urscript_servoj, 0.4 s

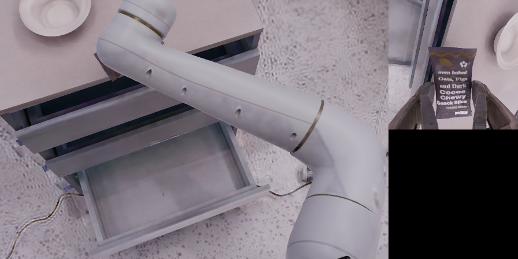R joints 10 20 39 62 -30 79 -66, 669 24 946, 44 8 -90, 83 35 44, 55. Camera 172 43 1789, 33 -10 -94, -30 -95 0
servoj([0.1809, 0.3563, 0.6841, 1.0865, -0.5215, 1.3776, -1.1540])
rq_move(176)

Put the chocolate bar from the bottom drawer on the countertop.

servoj([0.2979, 0.5340, 0.5457, 0.7980, -0.4862, 1.5439, -1.2650])
rq_move(235)
